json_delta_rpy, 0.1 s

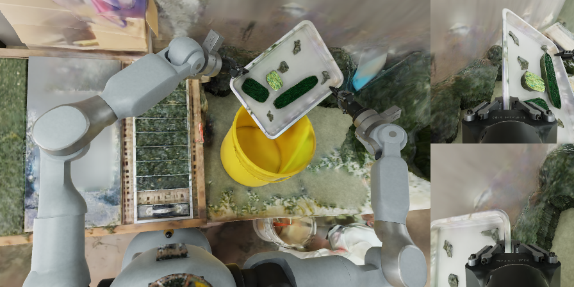R 612 -628 441, 90 8 -44, -32 -56 -77, 14. L 669 -277 451, 32 -81 -50, -85 -48 23, 13. Camera 134 13 1106, 35 -21 -91, -8 -98 19

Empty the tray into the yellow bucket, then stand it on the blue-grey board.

{"right": {"grip": 0.00}, "left": {"position": {"x": -0.5, "y": 0.0, "z": -0.7}, "grip": 0.00}}
